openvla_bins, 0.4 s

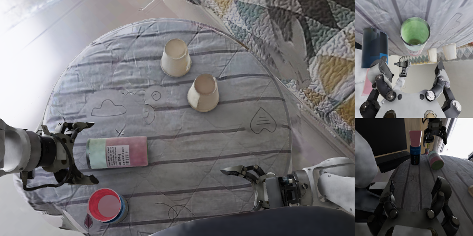R 99 166 930, -99 11 0, -11 -97 23, 102. L -178 74 933, 62 10 78, -6 -98 17, 111. Camera 1028, 0 -24 -97

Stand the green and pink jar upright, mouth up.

162 122 121 128 128 128 219 129 127 130 128 126 128 237
